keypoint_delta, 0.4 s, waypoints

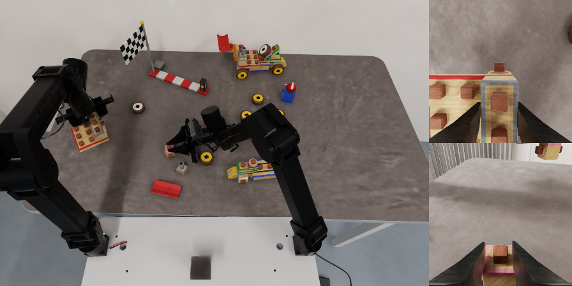R -146 793 463, -95 26 -19, -20 0 98, 24. L -386 689 503, -12 97 23, 87 -1 50, 31. Camera 836, 1 86 52, 100 -1 0

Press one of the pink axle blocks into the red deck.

R500500500501500496499500504 L500500500473500484527500515
